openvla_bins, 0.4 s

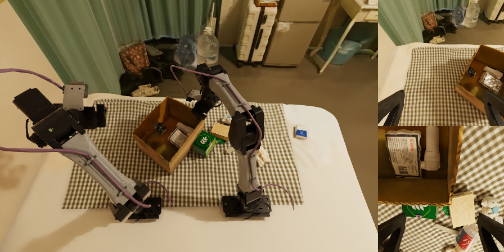R 69 -60 928, -9 53 84, 55 -68 49, 83. L -317 -52 638, -3 -34 94, 100 2 4, 90. Camera 935, -2 -56 -83

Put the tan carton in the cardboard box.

170 126 144 123 119 126 239 128 128 128 128 128 128 255
